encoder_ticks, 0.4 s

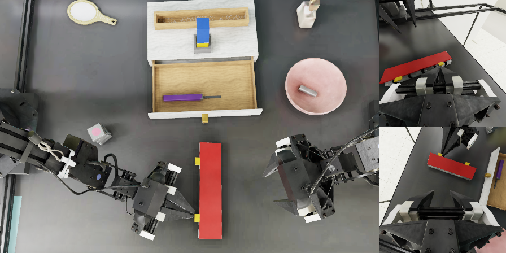R joints 19 -12 56 4 8 -4, -110 -147 89, -20 58 -79, 94 33 1, 46. L joints -20 25 43 1 -39 -1, -165 15 27, -30 -82 -49, -94 34 1, 0. Camera -164 -9 804, 23 4 -97, 3 -100 -4
2259,1917,2680,2092,2141,2001,46,1820,2333,2535,2056,1607,2041,0

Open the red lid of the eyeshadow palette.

2259,1917,2680,2092,2141,2001,47,1829,2279,2490,2054,1702,2049,0
